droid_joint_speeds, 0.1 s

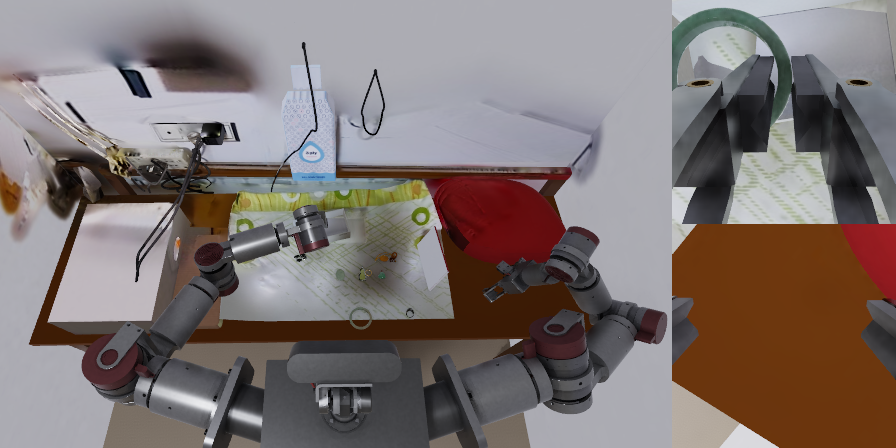R joints 135 -28 -86 -122 83 130 12, 319 -460 148, 31 2 -95, 62 -76 19, 82. L joints 7 100 -11 -47 -55 82 -79, 542 79 100, 40 -2 -92, 8 -100 5, 9. Camera -120 0 1280, 49 1 -87, -1 -100 -2

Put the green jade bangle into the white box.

[0.00, 0.00, 0.00, 0.00, 0.00, 0.00, 0.00, 0.01, 0.17, 0.13, 0.15, 0.44, -0.01, -0.38, 0.22, 1.00]
